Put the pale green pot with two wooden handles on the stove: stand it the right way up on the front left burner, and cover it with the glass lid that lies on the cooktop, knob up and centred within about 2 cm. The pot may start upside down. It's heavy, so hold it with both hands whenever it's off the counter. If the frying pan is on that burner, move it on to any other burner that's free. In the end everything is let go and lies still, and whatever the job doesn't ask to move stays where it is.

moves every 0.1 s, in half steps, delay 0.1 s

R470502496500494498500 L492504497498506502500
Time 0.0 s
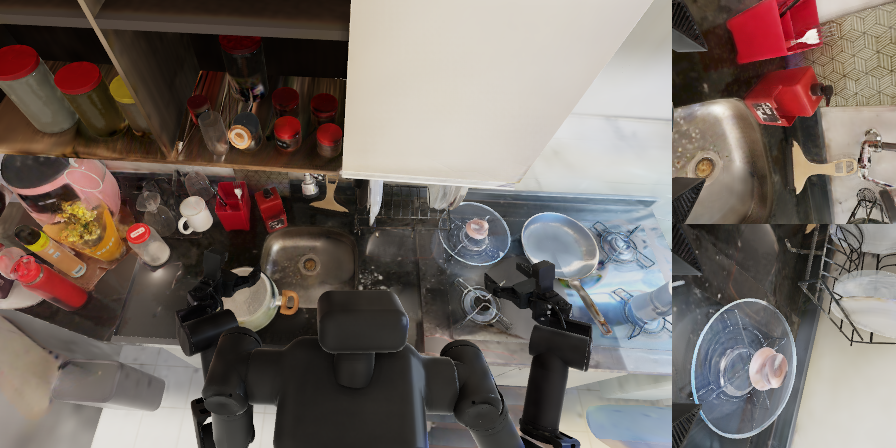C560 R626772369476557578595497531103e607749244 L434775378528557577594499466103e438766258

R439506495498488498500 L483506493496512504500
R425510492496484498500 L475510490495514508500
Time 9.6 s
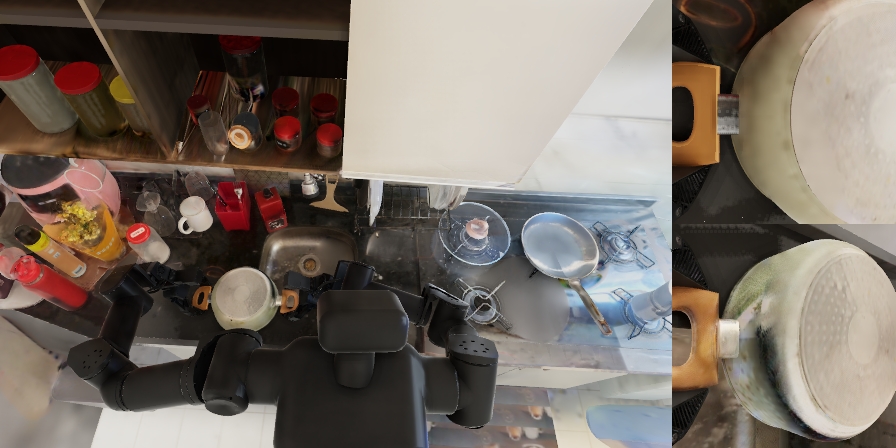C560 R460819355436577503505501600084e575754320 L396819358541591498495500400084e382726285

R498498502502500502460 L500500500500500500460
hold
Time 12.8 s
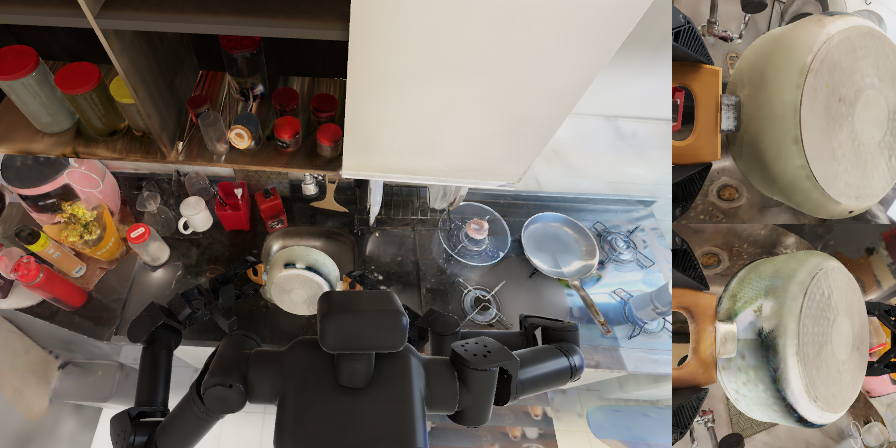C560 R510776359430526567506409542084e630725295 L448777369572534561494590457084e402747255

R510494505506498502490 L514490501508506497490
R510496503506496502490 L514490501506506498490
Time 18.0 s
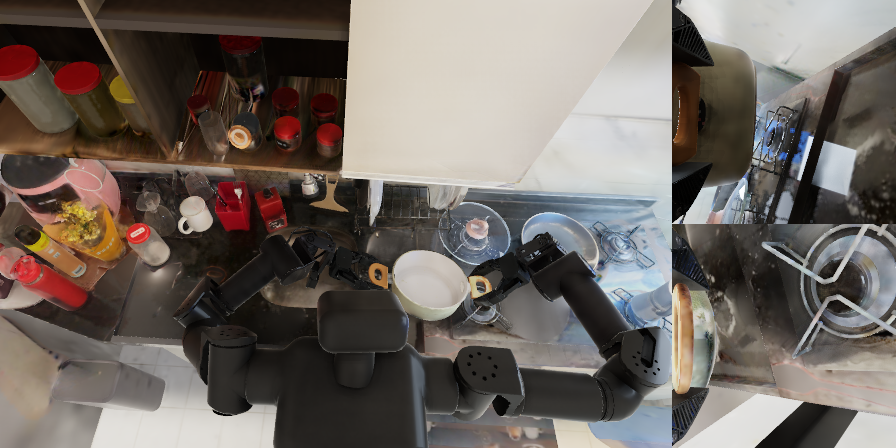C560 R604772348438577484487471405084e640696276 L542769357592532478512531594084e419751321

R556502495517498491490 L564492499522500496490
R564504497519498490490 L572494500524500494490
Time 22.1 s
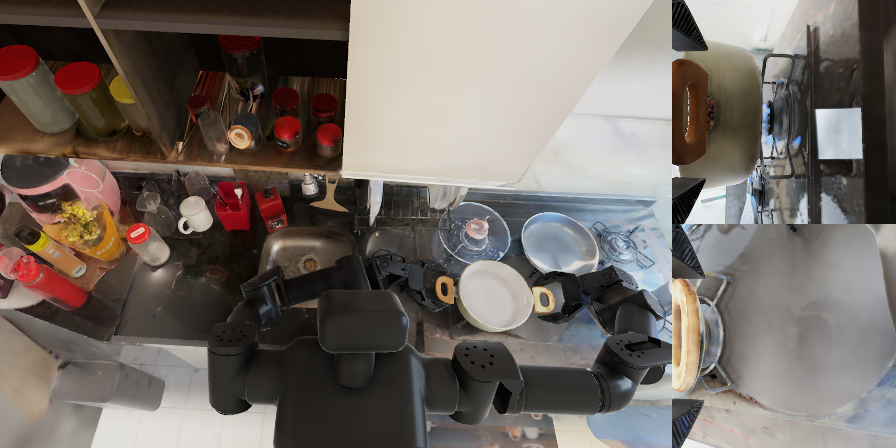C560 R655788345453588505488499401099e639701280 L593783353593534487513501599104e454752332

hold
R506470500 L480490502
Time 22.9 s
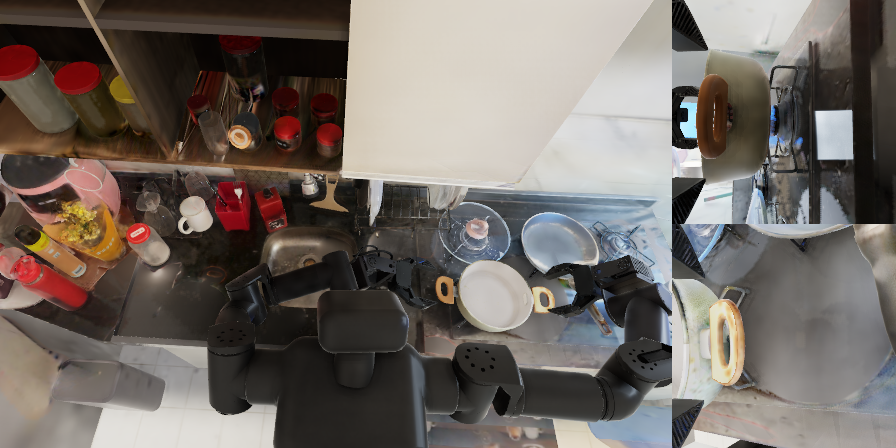C560 R657774347454589506483498401099e640697277 L583778354593534487513502599104e444750333

R481470560500514498500 L460480503
R472470571502516498500 L456480506
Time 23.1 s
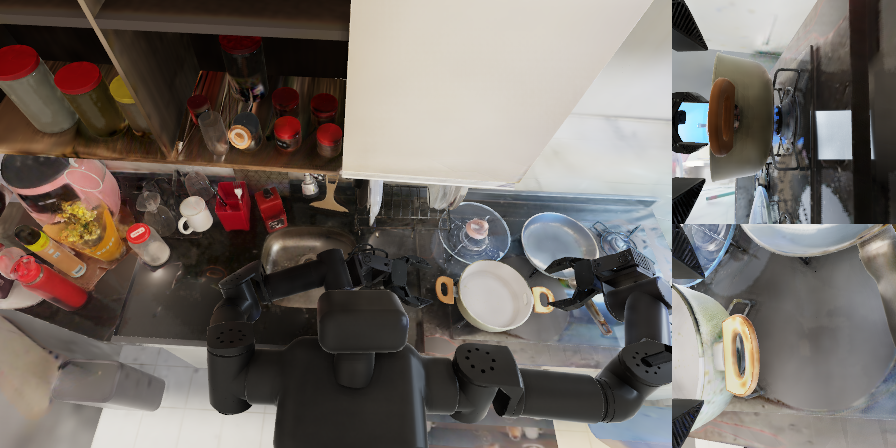C560 R656771352455589507479497402099e640696277 L579777354593534487513502599104e440749334

R478478550504508498500 L472484506
R480480548502508498500 L470484504
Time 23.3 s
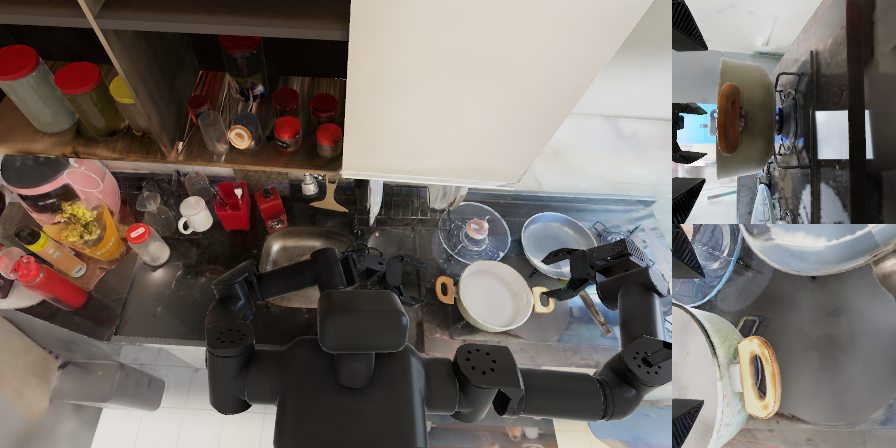C560 R653769358457589510473498404099e640696278 L575775354593534487513501599104e436748334

R477478560500514498500 L462480499
R466474573502514498500 L454480502
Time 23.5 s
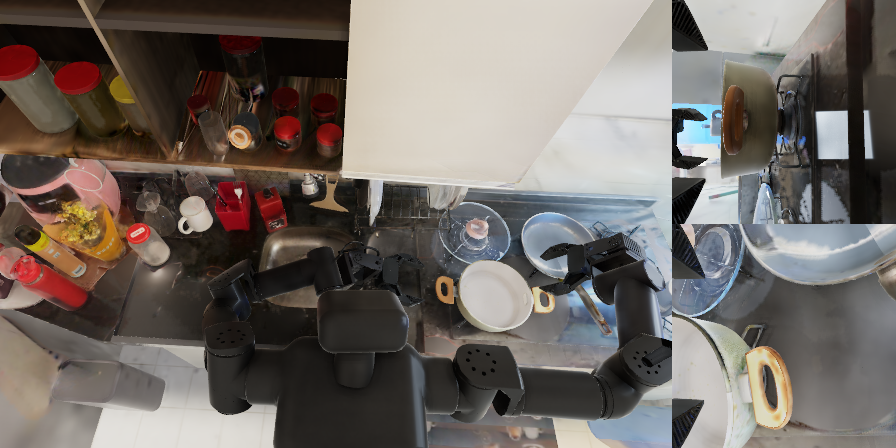C560 R652768362458590511469497405099e640696279 L572773354593534487513501599104e433747333

R478480550502508500500 L470486500
R476482548502508500500 L470486500
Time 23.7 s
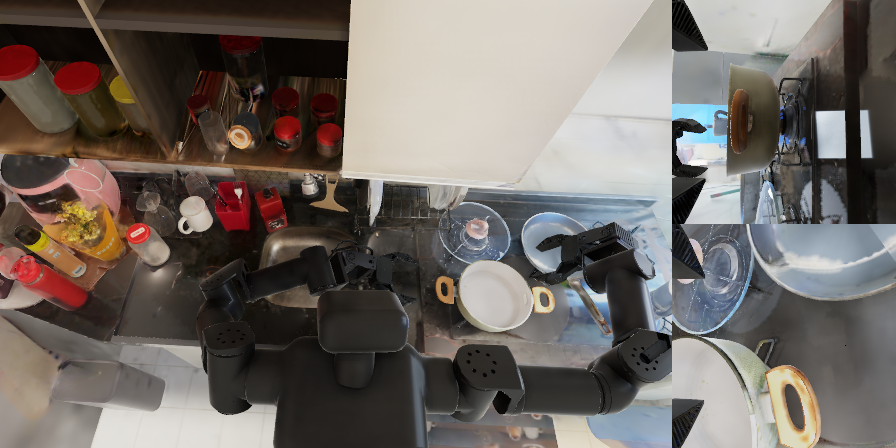C560 R649766368459590513464497407099e640696282 L568772354593534487513501599104e429746333

R475484558502516498500 L462482497
R462482571502514498500 L452482500
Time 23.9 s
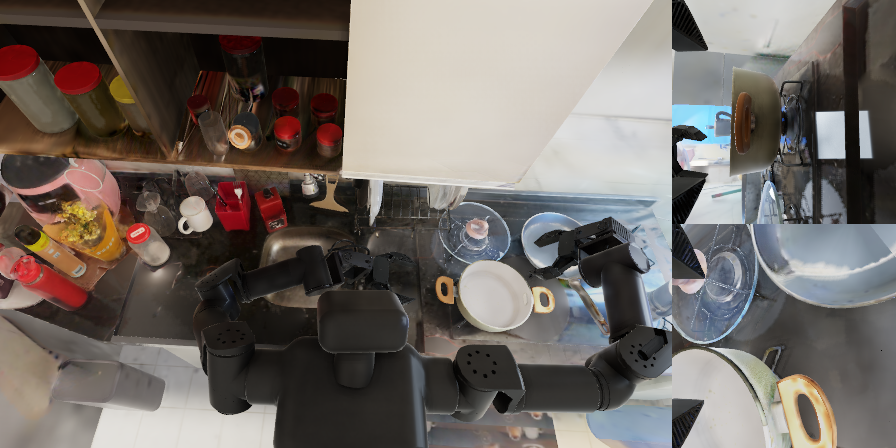C560 R648765373460591515459497409099e639697284 L565770354593534487513501599104e426745332

R474486546502508498500 L468488501
R472488548502508498495 L470490498
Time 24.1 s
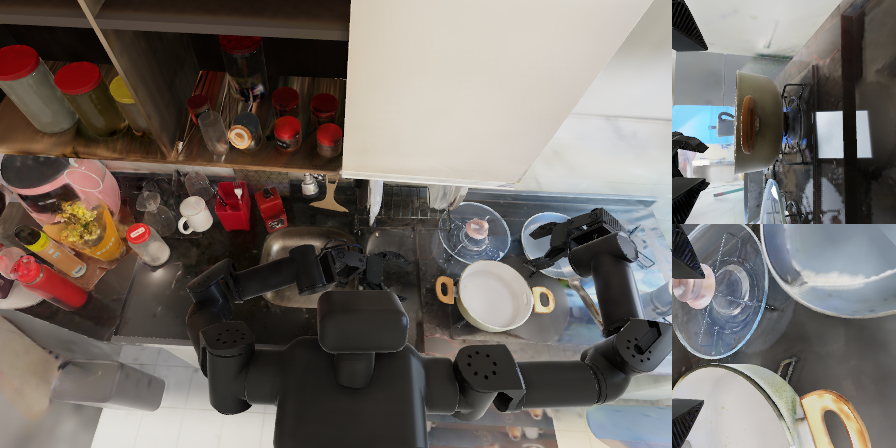C560 R644764379462591517455498411099e639698287 L561768354593534487513501599104e422744332

R471490559500514498495 L461484495
R456488572502512498495 L454482498
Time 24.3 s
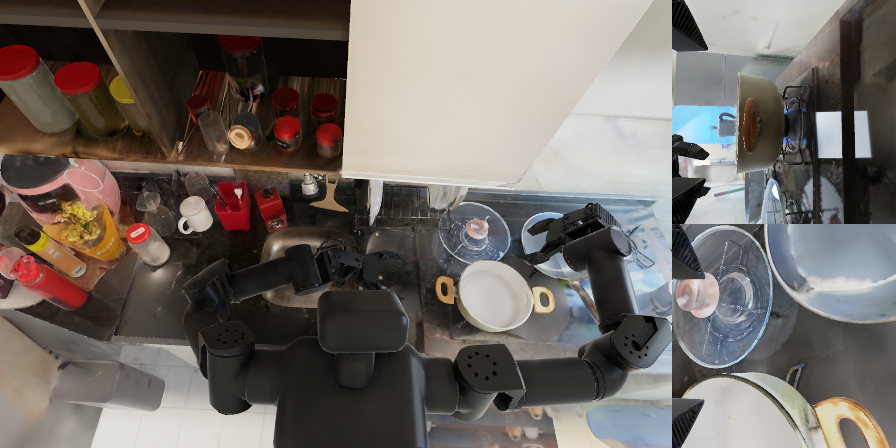C560 R643764383464591518451498413097e638698290 L558767353593534487513501599104e419743331

R472490546502508498500 L470488500
R470492545502508498500 L488496501
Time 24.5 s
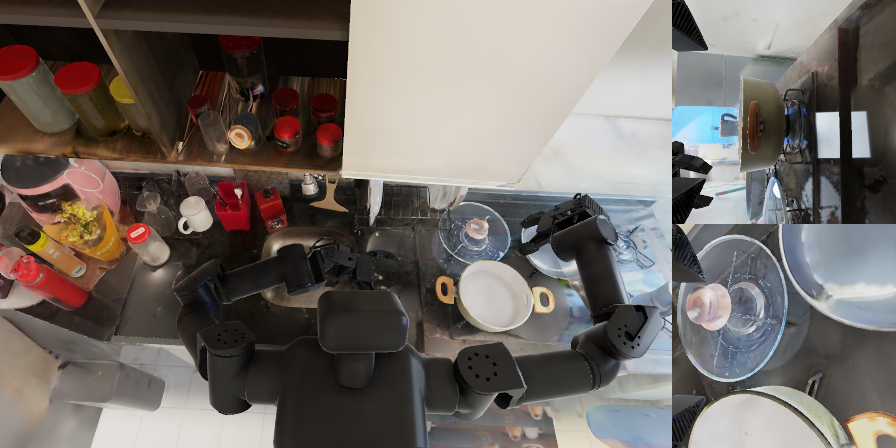C560 R639764389465592520447498415094e637699295 L554766353593534487513501599104e416741330

R466496555502514498500
R453496562502510498500
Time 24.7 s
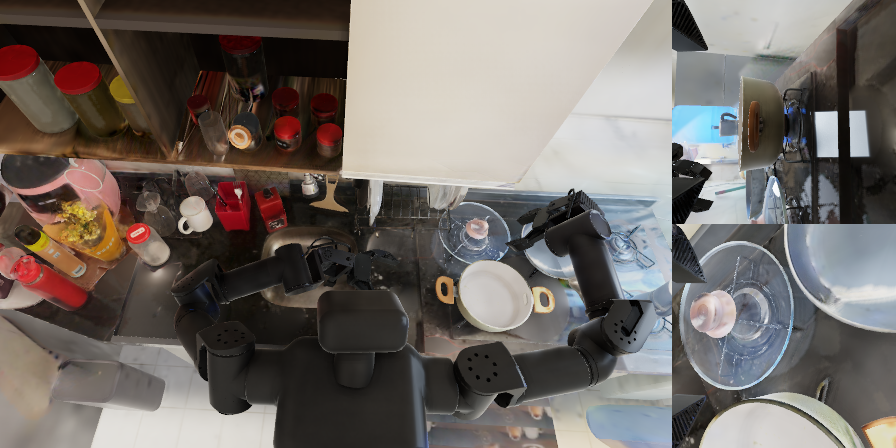C560 R637764393467592521443498418094e636699298 L553765353593534487513501599104e415741329

R467494543500506498500
R475494536500506500500
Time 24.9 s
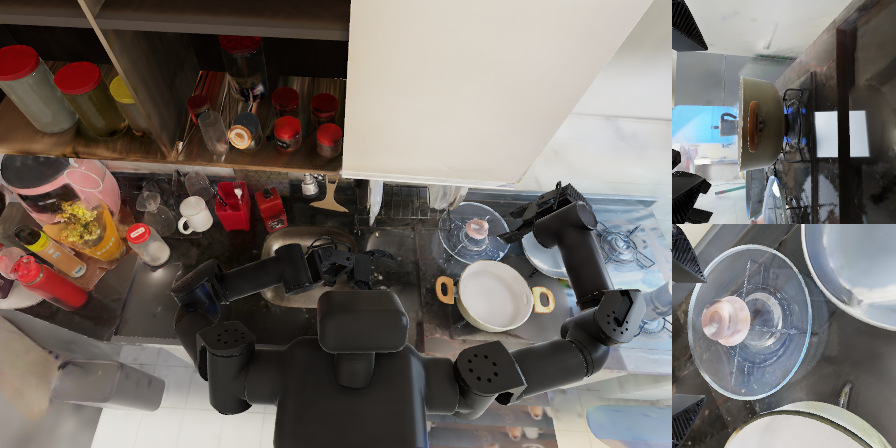C560 R632764399469592522440499420094e634700303 L553765353593534487513501599104e415741329

R481496534502508500500
R479496534502508498500
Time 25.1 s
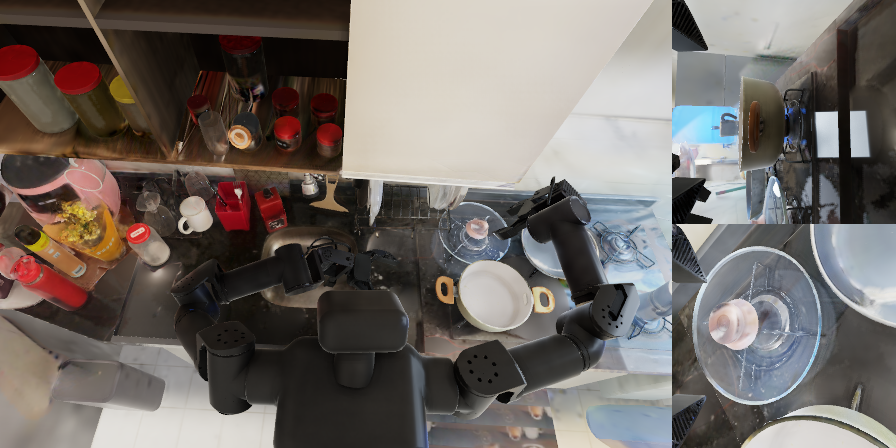C560 R631764402469592523438499422094e633701306 L553765353593534487513501599104e415741329

R482494528500506500500
R484494523502504500500
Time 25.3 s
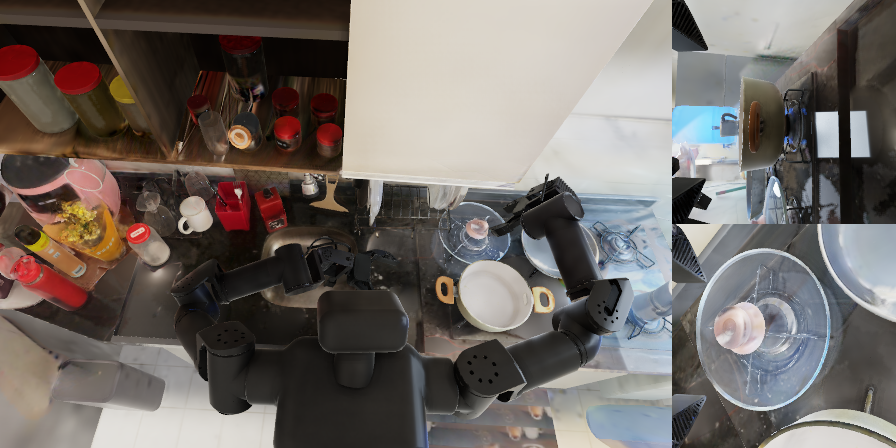C560 R629765405470593523436499423094e632701308 L553765353593534487513501599104e415741329

R489496517
R489494515500502500500
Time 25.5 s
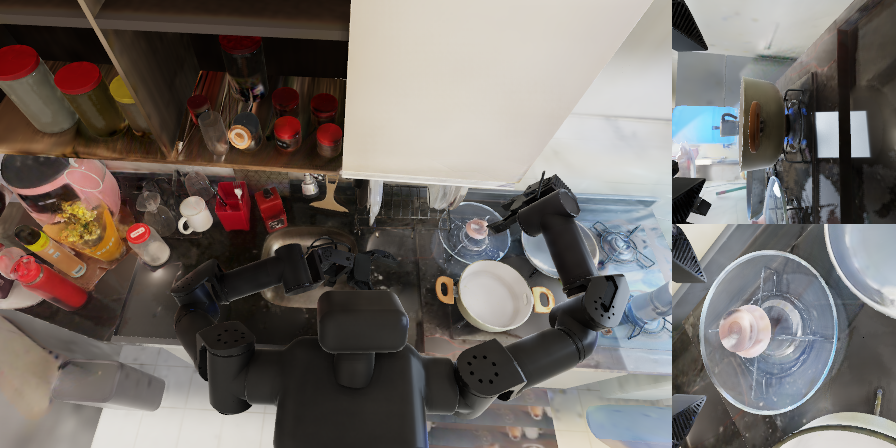C560 R628765406471593524435499424094e631701310 L553765353593534487513501599104e415741329

R491494515
R493494513500502500500
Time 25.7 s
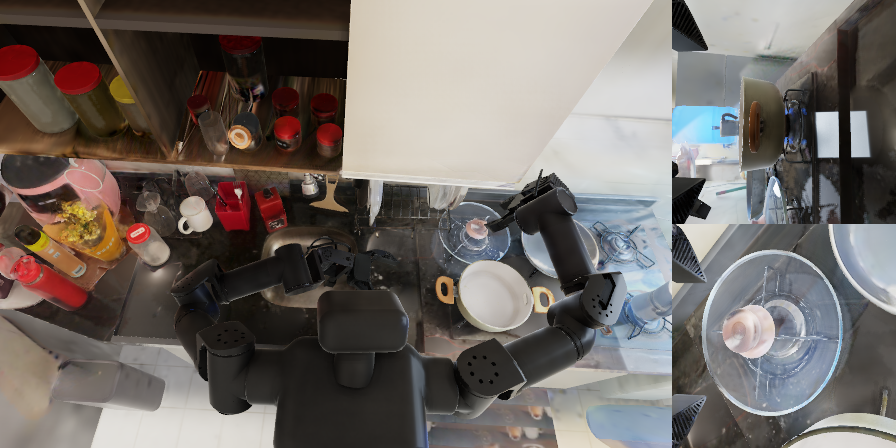C560 R627765408471593524434499425094e630701311 L553765353593534487513501599104e415741329

R493496511
R493496513502502498500
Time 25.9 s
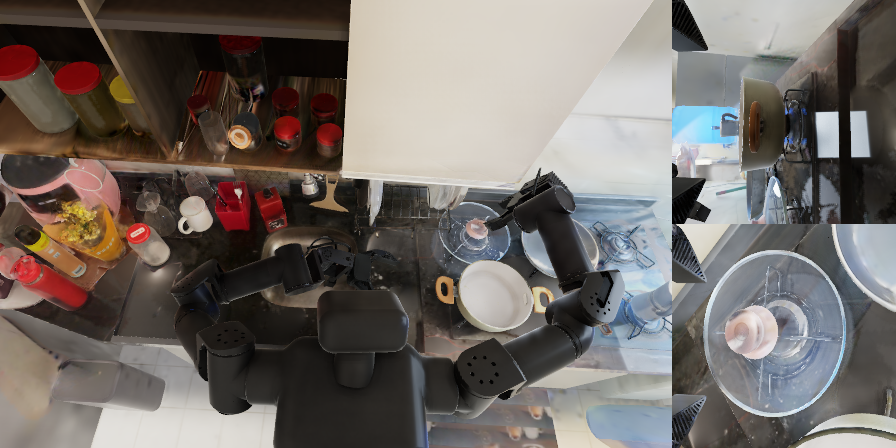C560 R626765408471593524434499425094e629701312 L553765353593534487513501599104e415741329

R497496510e498486506
R497494506e498486504
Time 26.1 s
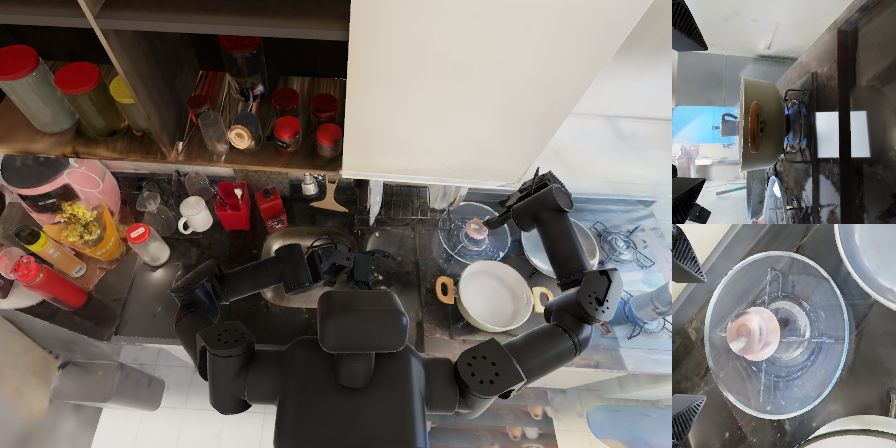C560 R625765409472593525433499426094e629701313 L553765353593534487513501599104e415741329

R500492504
R502494504
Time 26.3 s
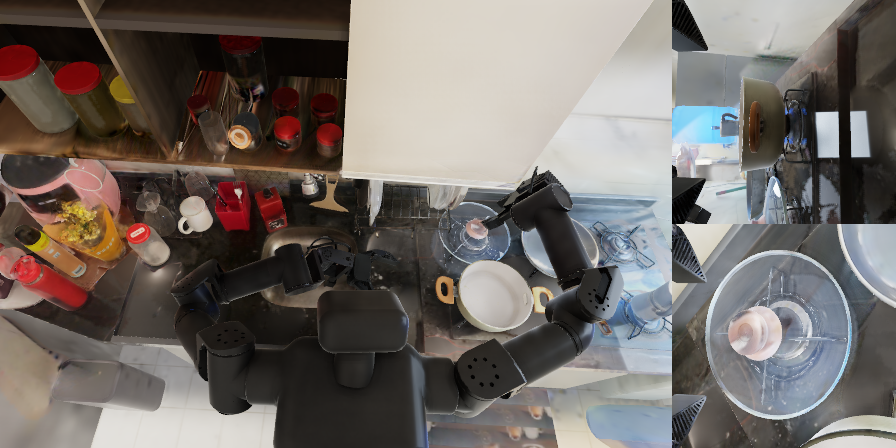C560 R625765410472593525433500426094e629700313 L553765353593534487513501599104e415741329

R502494502
R500494502
R500496502
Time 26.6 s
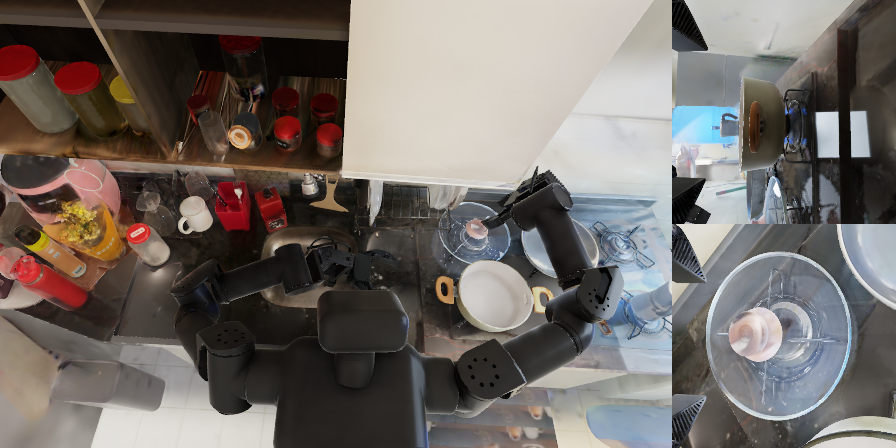C560 R625765410472593525433500426094e629700313 L553765353593534487513501599104e415741329

hold
hold
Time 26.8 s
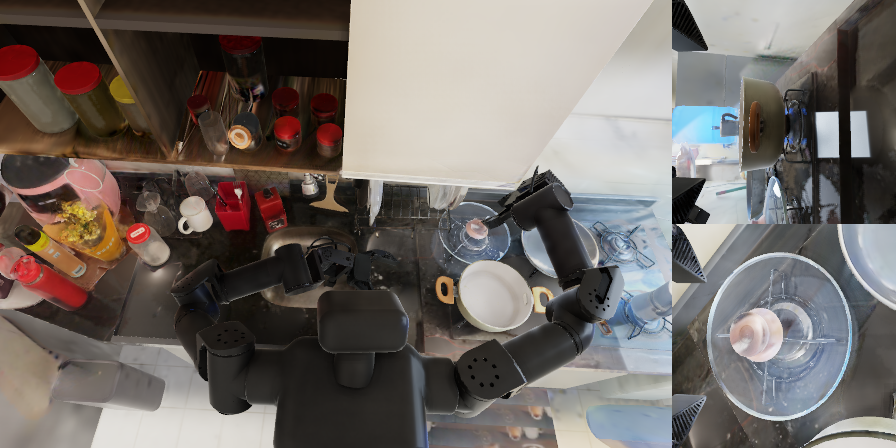C560 R625764410472593525433500426094e629700313 L553765353593534487513501599104e415741329

hold
R498530504
R497558510
R492560505
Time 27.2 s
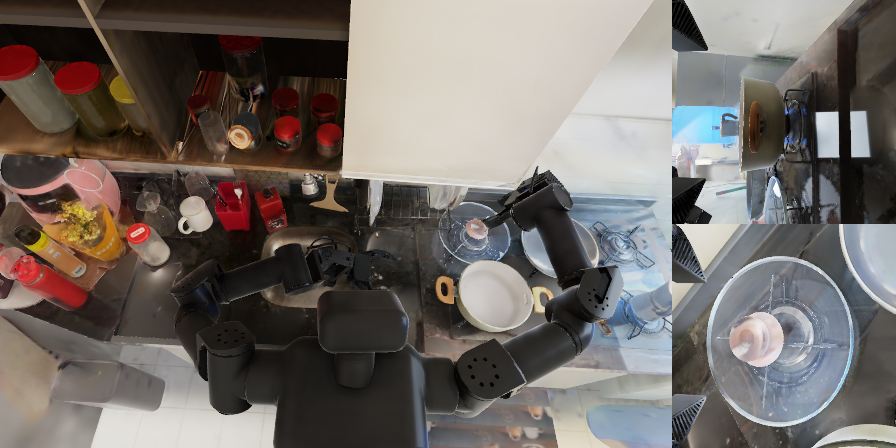C560 R626767411473593526433501426094e629700314 L553765353593534487513501599104e415741329

R494558502496502502495
R494558504498502502495
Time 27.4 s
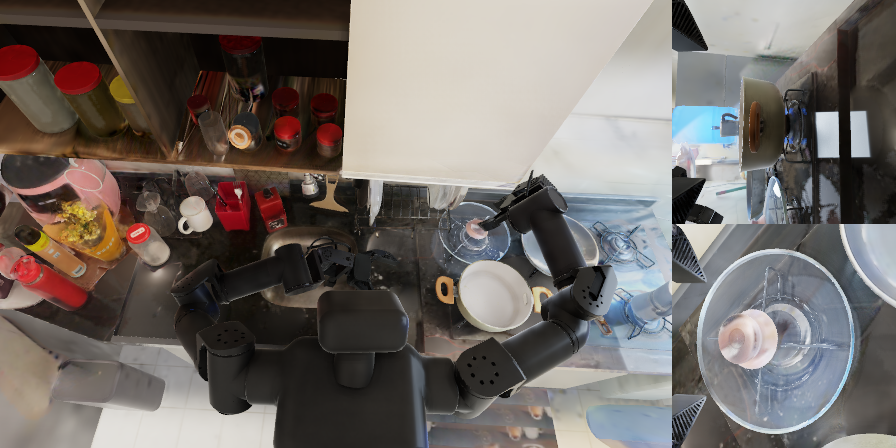C560 R625772412473593526433501426093e628703315 L553765353593534487513501599104e415741329

R494554500
R496544498
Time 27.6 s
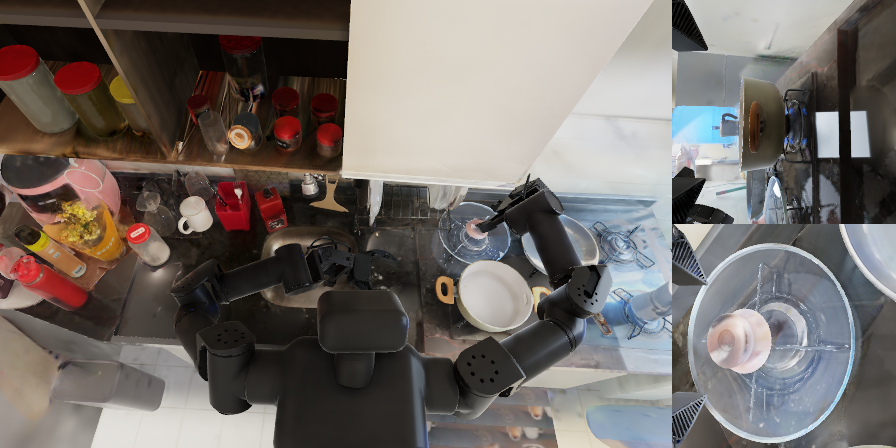C560 R625777413472593526432501426090e627704316 L553765353593534487513501599104e415741329

R498538498
R496534496
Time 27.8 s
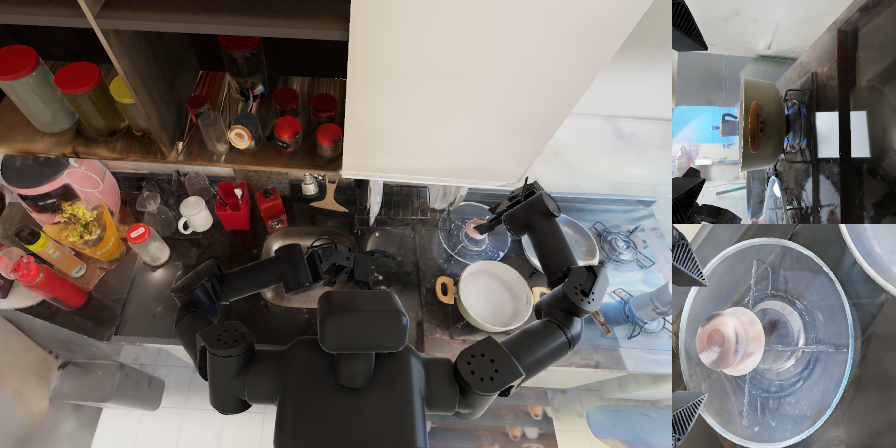C560 R625781413472593526432500426089e626706316 L553765353593534487513501599104e415741329

R496524496
R496520496
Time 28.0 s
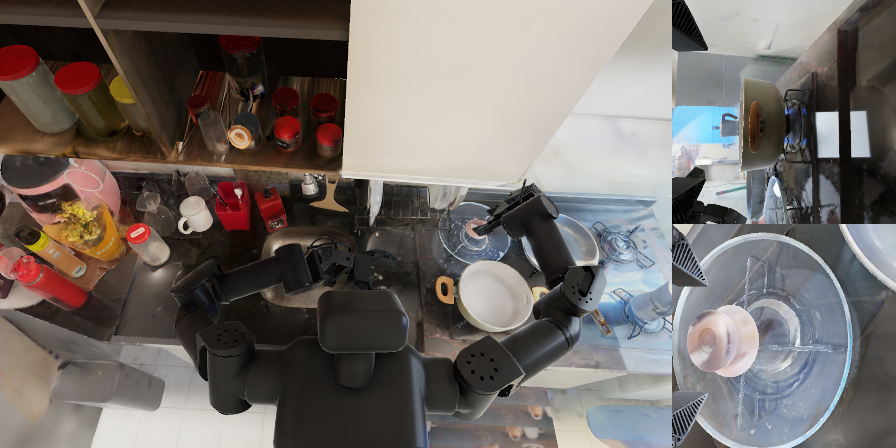C560 R625783413472593526432500426089e626707317 L553765353593534487513501599104e415741329

R496518498
R496520496
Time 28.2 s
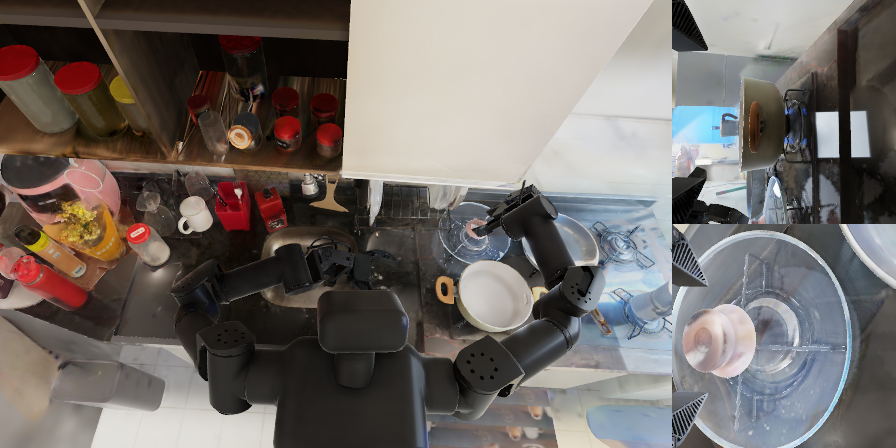C560 R625784413472593526432500426089e626707317 L553765353593534487513501599104e415741329

R498520496
R498520496
